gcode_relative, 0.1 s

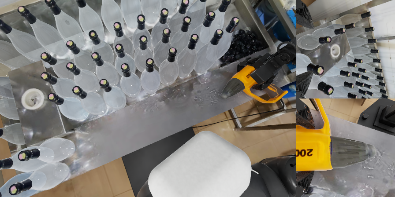R 281 -443 22, -5 17 -98, 95 32 1, 87. L 272 554 325, 72 -39 -58, -48 -88 0, 92. Camera 201 48 845, 18 -7 -98, -35 -93 0

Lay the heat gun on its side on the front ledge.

T1 G91 G1 X-0.4 Y-0.7 Z0.3 A0.0 B0.3 C0.0 S45.9
